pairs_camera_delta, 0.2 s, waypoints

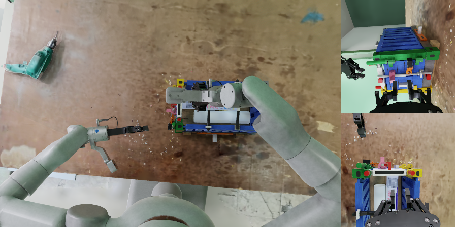R 70 -53 873, -39 -4 92, -4 -100 -6, 20. L -98 56 1019, 99 -12 1, 0 11 99, 19. Camera 1150, 0 -12 -99

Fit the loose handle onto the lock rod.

done
